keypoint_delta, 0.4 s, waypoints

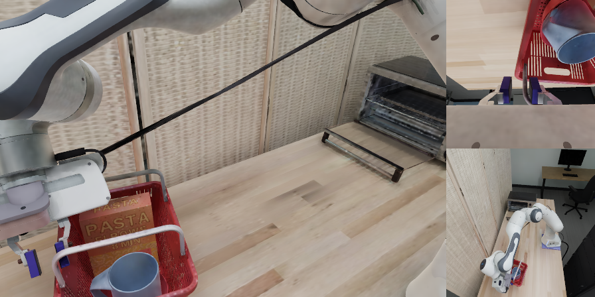R -237 377 320, 29 80 -52, 87 0 49, 25. Camera 560, 0 51 86, 100 -1 0

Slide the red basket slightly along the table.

R509475521436540574463540568
